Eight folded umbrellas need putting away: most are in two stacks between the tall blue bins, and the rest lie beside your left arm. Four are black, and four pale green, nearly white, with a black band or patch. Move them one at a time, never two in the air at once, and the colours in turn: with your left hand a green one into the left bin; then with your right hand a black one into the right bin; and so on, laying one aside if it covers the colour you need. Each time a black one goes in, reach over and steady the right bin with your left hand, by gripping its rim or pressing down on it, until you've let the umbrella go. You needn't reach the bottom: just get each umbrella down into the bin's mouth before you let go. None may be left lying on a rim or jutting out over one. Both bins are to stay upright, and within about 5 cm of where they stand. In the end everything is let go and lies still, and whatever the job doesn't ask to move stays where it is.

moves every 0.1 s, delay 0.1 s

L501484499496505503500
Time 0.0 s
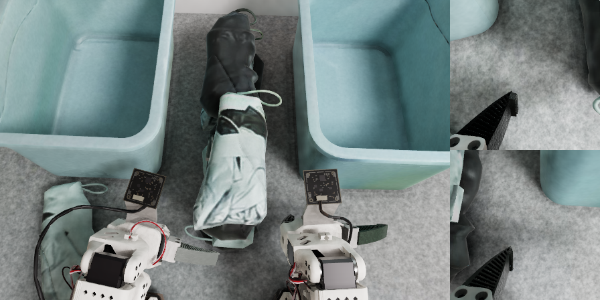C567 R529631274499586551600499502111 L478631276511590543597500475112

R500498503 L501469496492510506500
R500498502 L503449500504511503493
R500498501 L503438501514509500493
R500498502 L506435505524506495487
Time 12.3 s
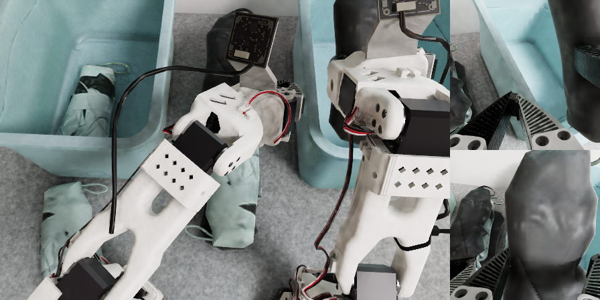C567 R537576303509565575599487499063 L527584303563547562577462449000

R519504512500502493490 L516529499499503498500
R520508511498503494490 L503530499
R528521516494503492490 L499521500
R537534520489503491490 L498519499498500502500
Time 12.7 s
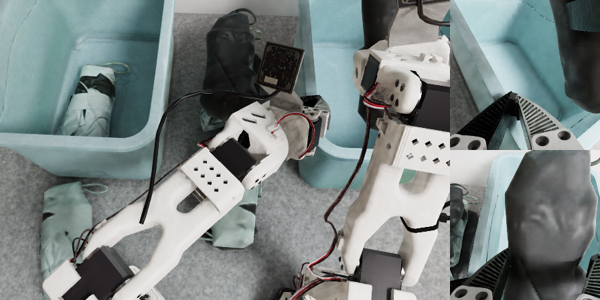C567 R545579308518565574597477497063 L532590303568541561573459445000

R532545517485503496490 L498517499497500503500
R524547513485502500490 L497516498495500505500
R514545509484502504490 L497515499495500505500
R508542506485503506490 L498515499496500504500
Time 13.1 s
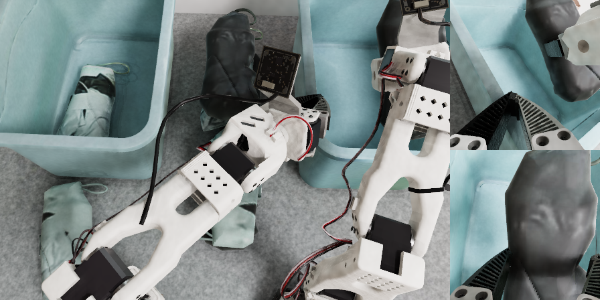C567 R555599312520581555597477498063 L532590303569539562573459445000

R503530504490502505490 L497515499495500504500
R501519503494502504490 L497515499495499505500
R502507503498501502490 L498513499496500504500
R502501502 L498512499497500504500
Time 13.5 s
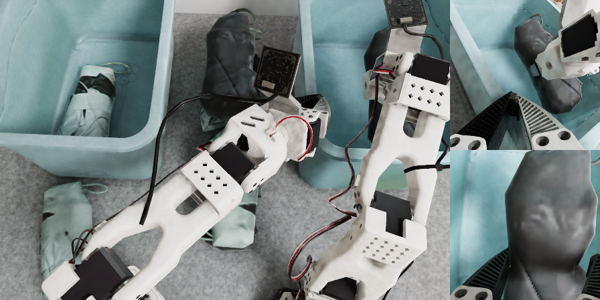C567 R555608313516588544598482499063 L532590303569539562573459445000

R502498501 L498510499497500503500
R501499501 L499508498497500502500
R501498501 L499508499498500503500
L499507499498500502500
L499506499
L499505499
L499505499
R500499501501500500522 L499505499
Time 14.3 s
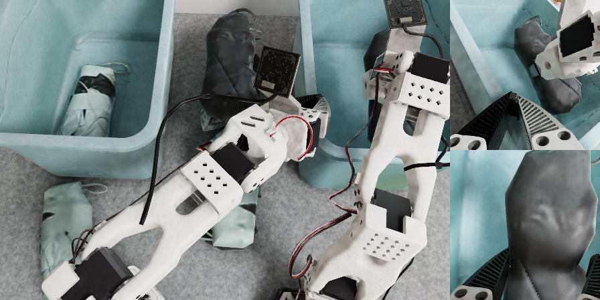C567 R556608313516589543598483499063 L532590303569539562573459445000

R501498501501500500522 L499505499
R500498501500500500518 L499506499
R499507498496500501505 L499505499
R499507498496500501500 L500505499
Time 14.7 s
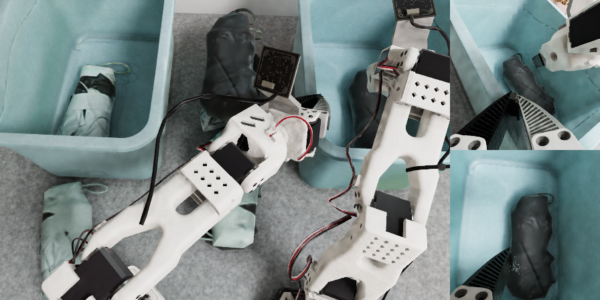C567 R556604315519585550598480497084 L532590303569539562573459445000

R499506498496500501500 L499506499
R497494493502505502500 L498491498
R494482488508509503500 L496477498498500502500
R492470483515514505500 L484477495492498508530
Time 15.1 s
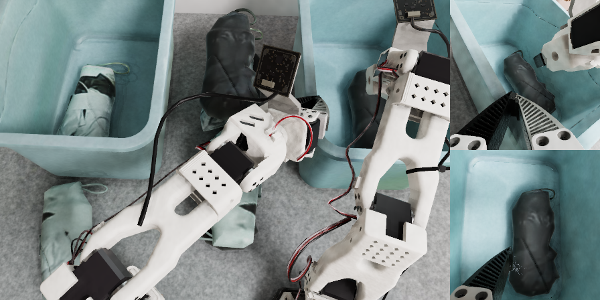C567 R555602312519584551598484490084 L531591302566547559575460447000

R490466480518516507500 L472477492489495511530
R490468482516513507500 L466489491488493511540
R492474485514511507500 L467497489490494510539
R493481489511508505500 L467504491489492510540
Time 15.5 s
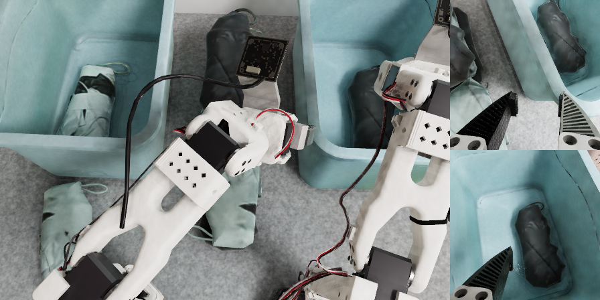C567 R552588305525570567594499466084 L516599296541581542590472466052

R493487491506504504500 L469505492490492509539
R496496495502502503500 L476500495494493505525
R497498498 L481499497496493503511
R498500499 L488495501500495500500
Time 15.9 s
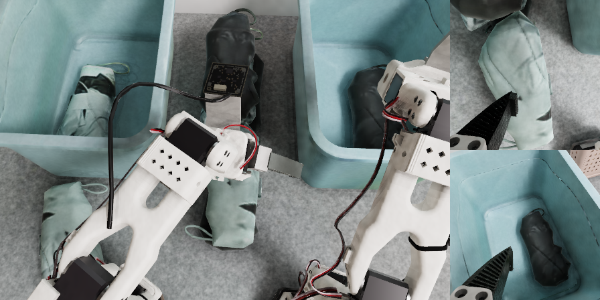C567 R551585302526567570592504462084 L502609289518596520597486482091

R498500500 L493492504503496498500
R498501500 L499487507507497496500
R498501500 L504484510510499494500
L506482511511500493500
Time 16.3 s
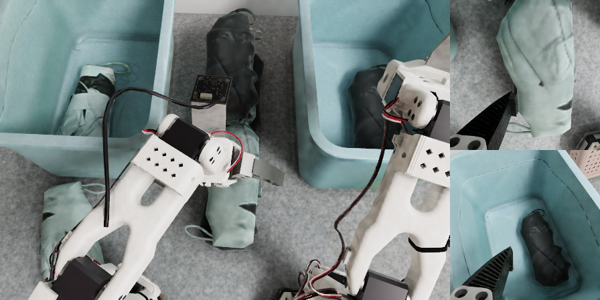C567 R551585303526567569592504462084 L499612287513598514598489486091

L506482511511500493500
L506482511511500493500
L506483511511500493500
L505486509509500494500
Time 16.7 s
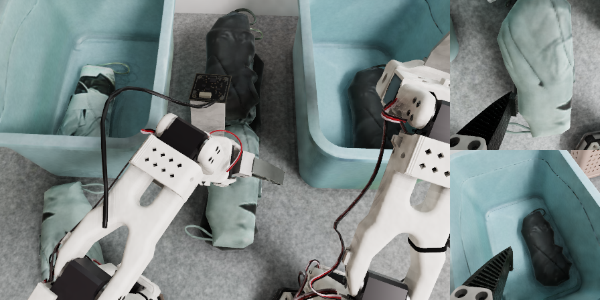C567 R551585303526567570592505462084 L499610288515597517598488486091

L503492505505500497500
L502495503503500498500
L501497502
L501498501
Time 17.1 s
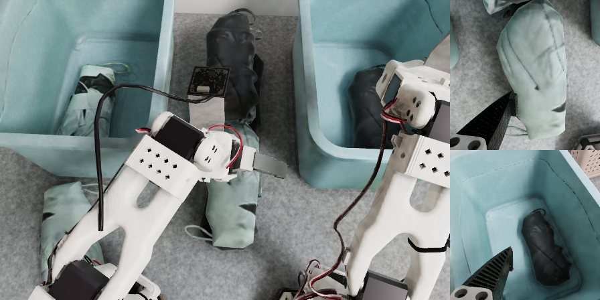C567 R550585303525567570592505462084 L500608289517596521598486486091

hold
hold
hold
L492511504497504505500
L484522508493509510500
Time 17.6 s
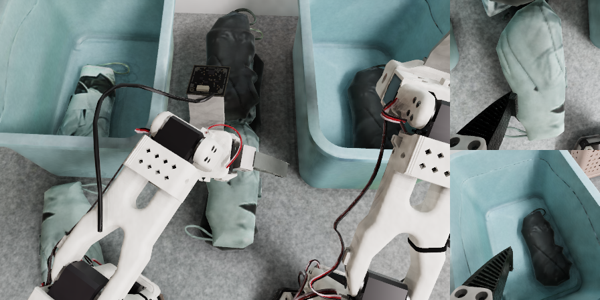C567 R550585303525567570592505462084 L499608290517596521598486485091

L487536505492506508500
L493543501495502504500
L496538497495502503500
L497528497497501502500
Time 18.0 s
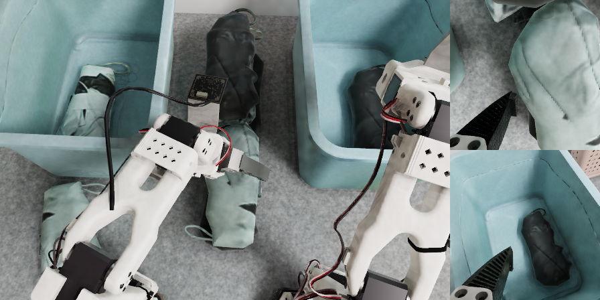C567 R550585303525567570592505462084 L496623293511598516597493479091

L504516496498503501492
L508509493497506501492
L507504495499505501460
L502502497499502501460
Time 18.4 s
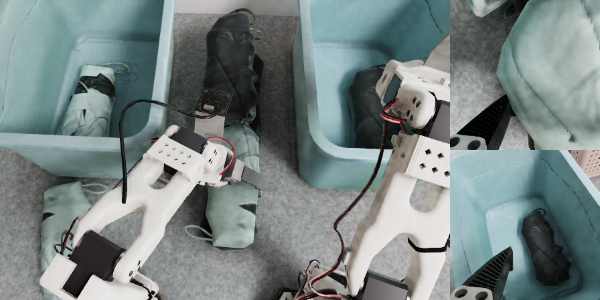C567 R550585303525567570592505462084 L498626293512598515596493474074

L499502498498501501468
L498504497498500501472
L498504497498500501473
L498504497497500502473
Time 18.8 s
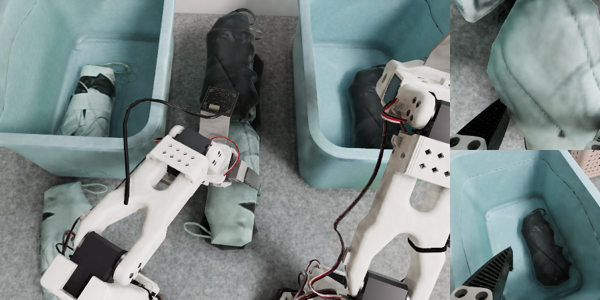C567 R550585302525567570592505462084 L499626293512598516596492474069

L498503497498500501473
L498490491500500499490
L498477485502500498490
L499469483504500497490
L504463488507500494490
L504472494507500494490
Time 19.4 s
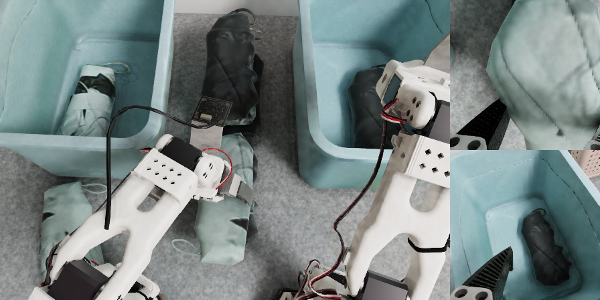C567 R550585302525567570592505462084 L496619285511599513596492474068

L505482499506500495490
L505488502505500496490
L505490503505500496490
L504490504505500496490
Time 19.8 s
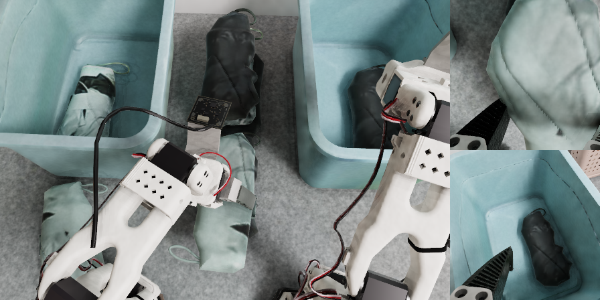C567 R550585302525567570592505462084 L496617283512598514596492474068

L504490504505500496490
L504491503505500496490
L505491504505500496490
L503494502503500498490
L502496501
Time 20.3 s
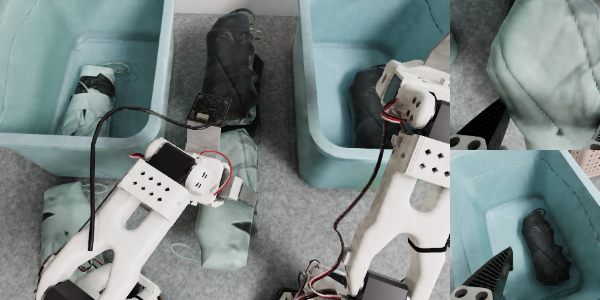C567 R550585302525567570592505462084 L497615284515597517596490473068

L501498501
hold
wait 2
L495485504506497497490
L490470509512494494490
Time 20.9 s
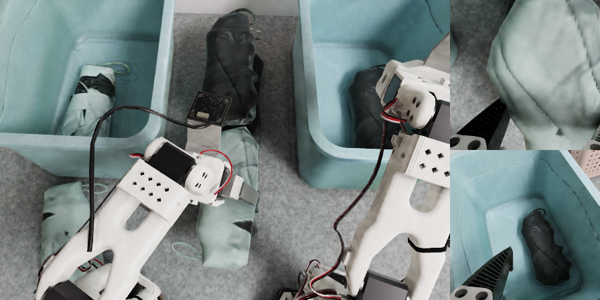C567 R550585302525567570592505462084 L497612284516597520596489474067

L483455515518490491490
L477447518522487492490
L473445520524486493490
L470447521524484496490
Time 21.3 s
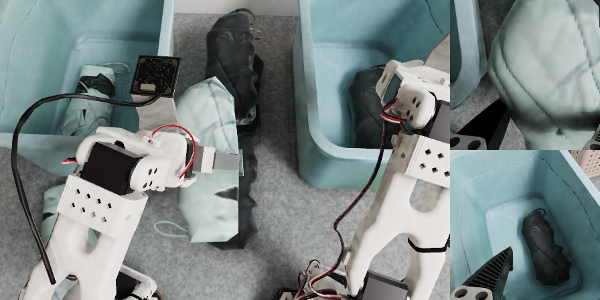C567 R550585302525567570592505462084 L487591291520584550598484488067

L463453524522481499490
L458459527520480502490
R486500505500494501500 L454474532515481507490
R472501511500488501500 L452484536511483509490
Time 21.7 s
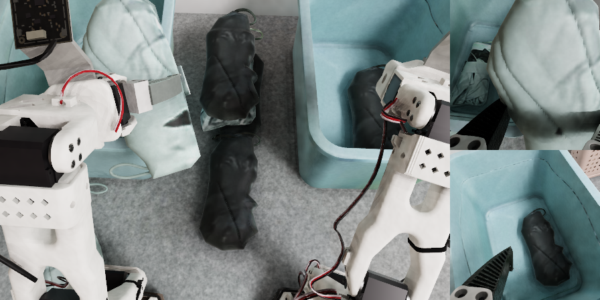C567 R549585303524567570593505463084 L472575301504568573599485509067

R458502516501483502500 L457508539501490511490
R449503520501481503500 L462525539495497512490
R446504521501481504505 L475544530485504510490
R447504522501482503505 L485554521479508508490
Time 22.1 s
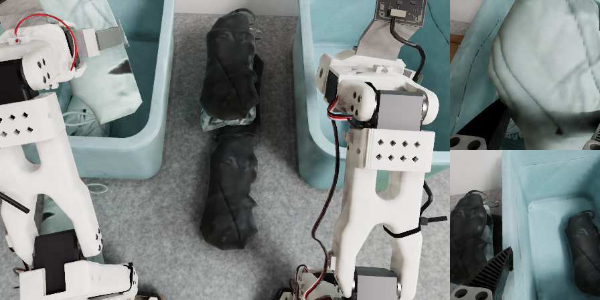C567 R528587310500569572599509492085 L455583317485571569598503518067

R448505523502484504505 L494553513479510506490
R449509523502486505500 L497549507480510504490
R457512520502490504500 L498535503486508503490
R465513518502493504500 L499525502489506502490
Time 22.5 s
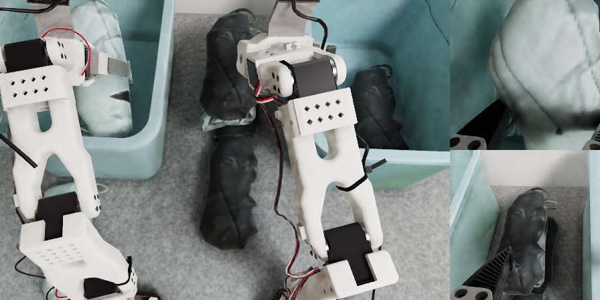C567 R507592318481567571598515513090 L454603321490587549599511501067

R476512514501496504500 L499512501495504501519
R482508510501497503500 L499502501499501501519
R491502506 L499497501501501501515
R497499503 L499505498
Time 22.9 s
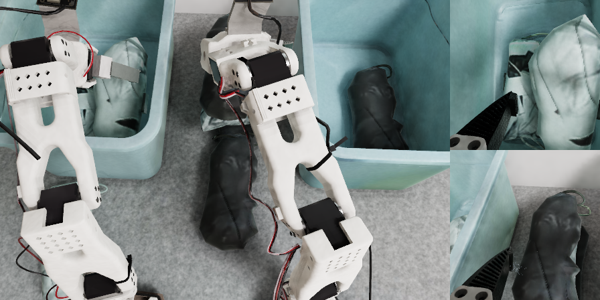C567 R500596322475567570597518517090 L454603322489586550599513499084

R500498502 L499508498496500500500
R500499502 L499509498496500500500
R500499502 L499508498496501500500
R500499502 L500508498496501500500
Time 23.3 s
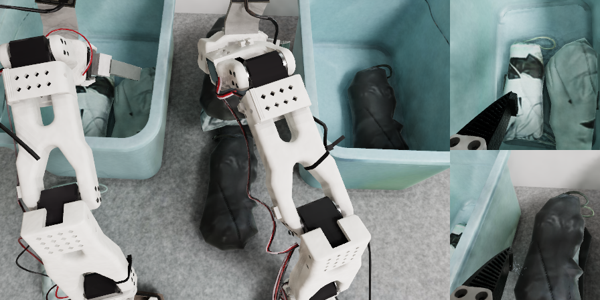C567 R499596322475566570597518517090 L454602322489586550599513498085

L500505499
L500505498
L500504498
L500502500
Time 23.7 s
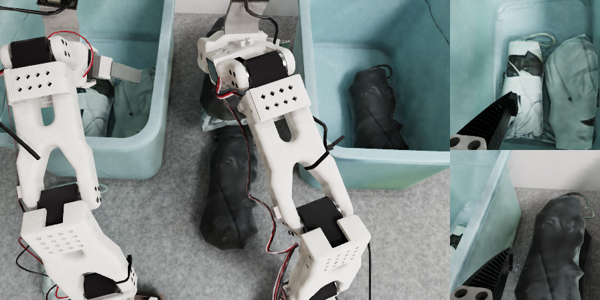C567 R499596322475566571597518517090 L454604322490587548599513498085

hold
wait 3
R498512507498500499500 L503484491506496499500
R497526514496499497500 L506469481513492497500
R498535515494499496500 L508459475518490496460
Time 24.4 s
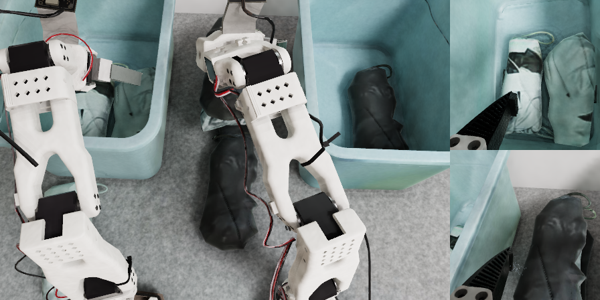C567 R498601325476569568597518516090 L455597318488582556599512503085

R499535513494499496500 L511460473518491495460
R501529509495499496500 L510468479515494495460
R501521506496499497500 L508479485510496496460
R506512503497501498492 L505491492504498497460
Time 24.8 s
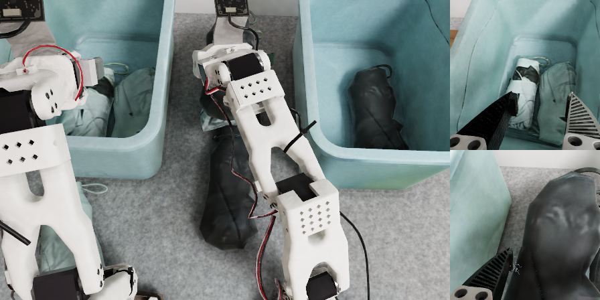C567 R497613329478574563598515516090 L458582309486568572599505515028

R511505500499502499492 L502498497501499499473
R510502499499502499460 L501501500500499499492
R507503499498501498460
R504502499498500498467
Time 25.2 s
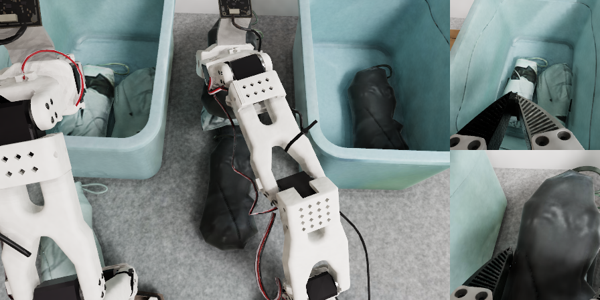C567 R500612330479573566598516513066 L458582309486567573599504515000

R502504499498499498475
R501506498498499498477
R501506498498499498478
R500504498498499499478
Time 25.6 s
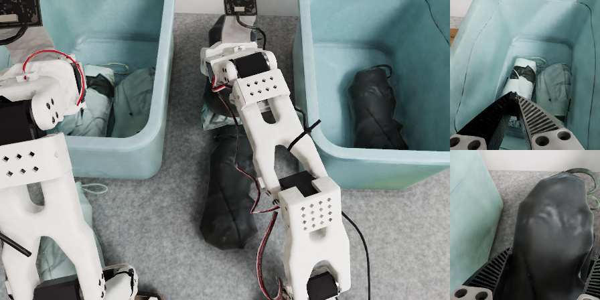C567 R500613330480573565598515513063 L458582309486567573599503515000

R500490498503499501490
R500476498509500503490
R500469497510500504490
R500461499513500505490
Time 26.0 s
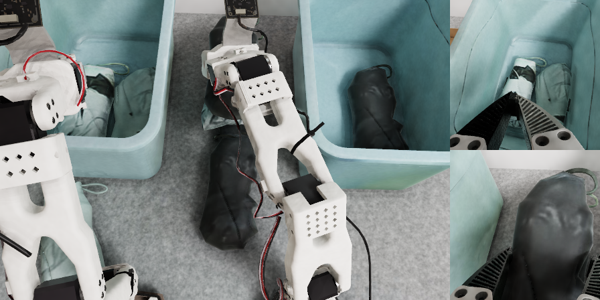C567 R501612328480573565598515514063 L458582309486567573599503515000

R499464501513500505490
R499467502513500505490
R499476502509500504490
R499479502508500503490
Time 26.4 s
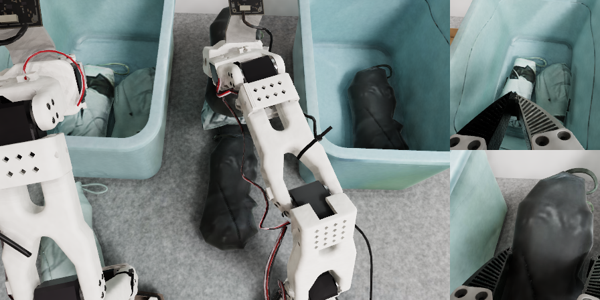C567 R501608328479570569598516514063 L458582309486567573599503515000

R498478502508500503490
R499479503508500503490
R499479503508500503490
R499479503508500503490
R499481502507500503490
R499486502505500502490
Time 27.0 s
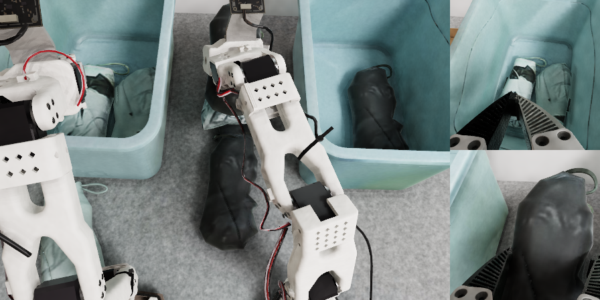C567 R501604328478566571597517515063 L458582309486567573599503515000

R499494501
hold
hold
hold
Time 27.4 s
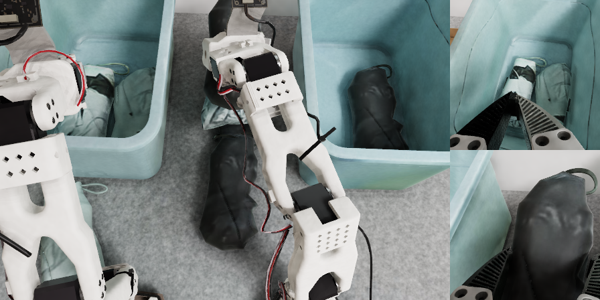C567 R501603328477565573597517515063 L458582309486567573599503515000

R502487492501498498490 L517500498502505498500
R505475484502497496490 L535500497504511495500
R513460477505495493490 L551499496505517492500
R520456472504495490490 L561499495505521490500
R535466476503500488490 L564499494504522489500
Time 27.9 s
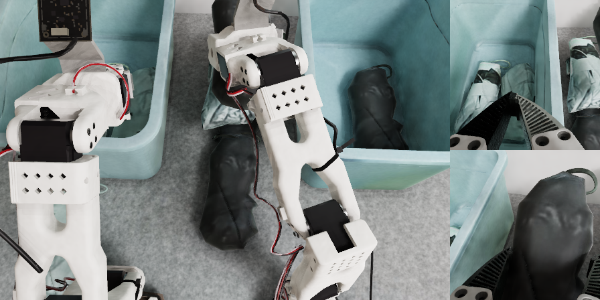C567 R504591321477564573597509522063 L476582307508563577600493495000

R552474483505506487490 L564500494503522488500
R561492490500511485490 L564500494502520487500
R560504495497512486490 L564502493500519487500
R548513498494510490490 L563505494499517488500
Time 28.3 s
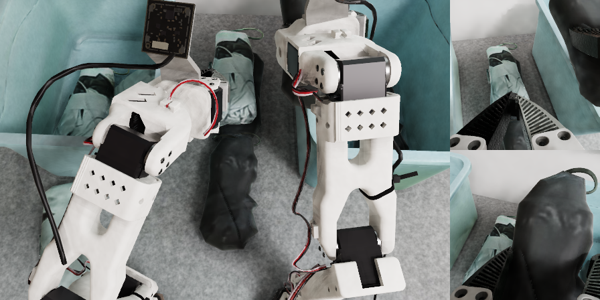C567 R528580315499562579599487511063 L508581304547553570588473461000

R535515499493508493490 L562507494498515488500
R526512501495505494490 L548516496499510491500
R525512502496505495490 L534524497499507494500
R521518502494505497490 L516529499498503498500
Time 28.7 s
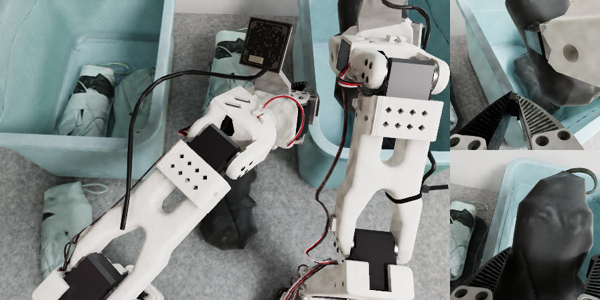C567 R539582315511564576598480503063 L528585303564546561577461449000

R516523502492504499490 L504528499
R516536503487505502490 L499519500
R518546503484506504490 L499518500498500502500
R507549502483504506490 L499515500497500503500
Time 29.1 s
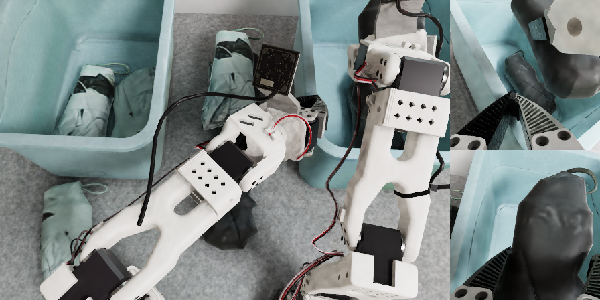C567 R547593315516573566598480498063 L531590303568540562573459446000

R496545501485503508490 L498513499497500504500
R493535501489503507490 L498513499497500504500
R492529500490502506490 L498514499496500504500
R495517500494501503490 L498514499496500504500
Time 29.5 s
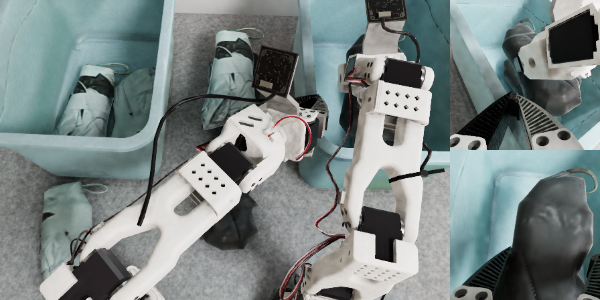C567 R546605316513583554599487496063 L531590303568539562573459446000

R499510499496500501490 L498514499496500505500
R500508499 L499511499497500504500
R499508499 L499510499497500503500
R500509498497500501490 L499509499497500503500
R499508499 L499508499498500503500
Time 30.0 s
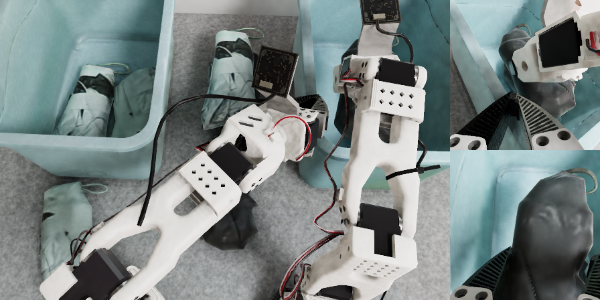C567 R545606316512584554599488496063 L531590303568539562573459446000

R499506499 L499507499498500502500
R500503499 L499506500
L499506500
L499504500
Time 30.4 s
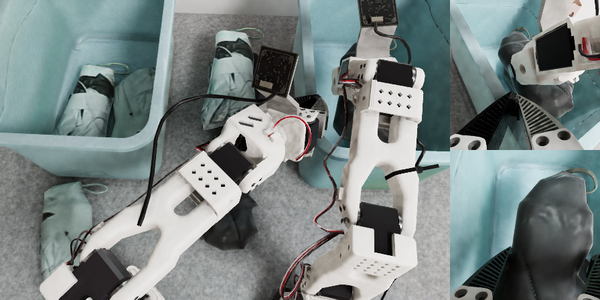C567 R545607315512585552599488496063 L531590303568539562573459446000

L499504499
L499504500
R500500500500500500522 L500503500
R500499500500500500522 L499503500
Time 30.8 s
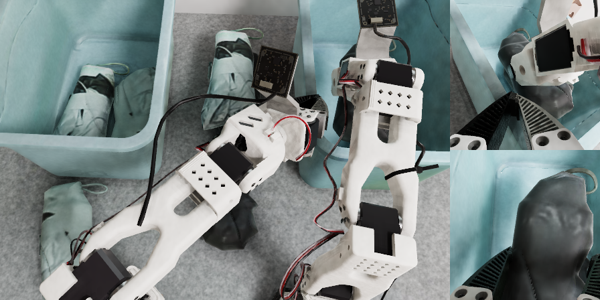C567 R545608315512585552599488496066 L531590303568539562573459446000

R500499500500500500517 L499503499
R500501499498500501505 L499503500
R499502499 L499503500
L500503500
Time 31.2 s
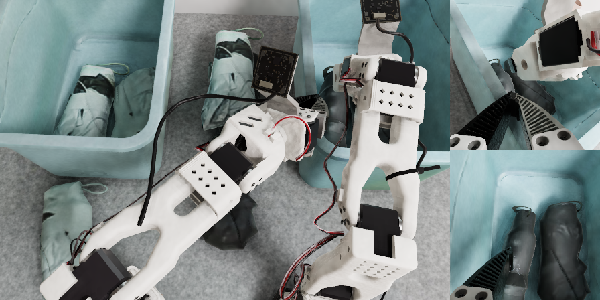C567 R546605316513582556599487496084 L531590303568539562573459446000

R503488488503507503500 L496488499499500502500
R508473477509514505500 L492474498500500503500
R510465470512517506500 L472474490502500510514
R512466468512519508500 L454473485507501515507
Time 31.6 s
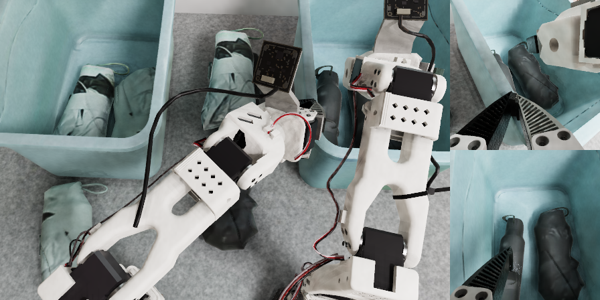C567 R547593310518573566598495479084 L525594299559558555580467449003

R509473475509515506500 L449476485511501512521
R506482482506511505500 L448481484512500510516
R503493490502506503500 L447494482508498513531
R501499496 L448493484509496512522
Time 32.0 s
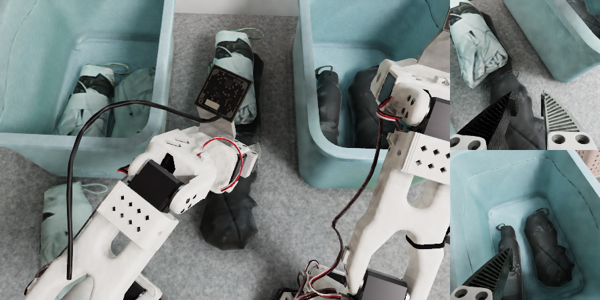C567 R549585303524567570593504464084 L505597291542573554585490448026

R501504498497501501500 L448495484508493512533
R501503498 L447496485507489512523
R501503498 L449498485504483511533
R501504498 L450499486503478511523
